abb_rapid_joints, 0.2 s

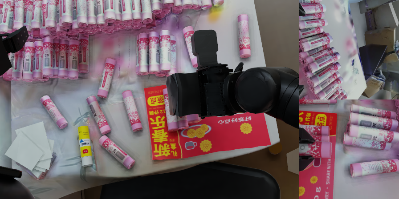R joints -35 -47 76 -105 -111 28 -39, 339 -67 55, 19 41 -89, 18 -91 -37, 18. L joints 3 15 15 -135 -18 76 -51, 465 331 259, 78 -22 -58, -27 -96 0, 105. Camera 141 -197 852, 22 28 -94, 6 -96 -27
T_ROB_R: MoveAbsJ [-34.6,-47.4,76.3,-105.3,-111.1,27.6,-38.8], vmax, fine, tool0;
T_ROB_R: g_MoveTo 18.2;
T_ROB_L: MoveAbsJ [3.3,15.1,14.6,-134.5,-18.5,76.0,-51.2], vmax, fine, tool0;
T_ROB_L: g_MoveTo 104.6;

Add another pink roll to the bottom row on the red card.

T_ROB_R: MoveAbsJ [-34.5,-47.7,76.8,-105.6,-110.7,27.5,-38.3], vmax, fine, tool0;
T_ROB_R: g_MoveTo 14.1;
